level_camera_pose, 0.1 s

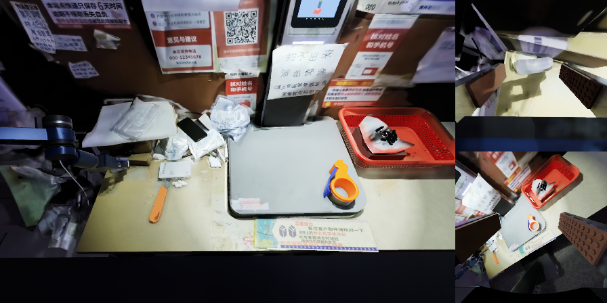R 507 221 230, 0 82 57, 78 36 -51, 75. L -437 728 468, -6 89 45, 99 -1 16, 75. Base. Head 0 53. Camera 760, 0 80 60, 100 0 0
R627555307500582557578536449075 L391682367494589545599499516075 B500500500 E500500

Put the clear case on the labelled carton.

L391683368493589545599499516075
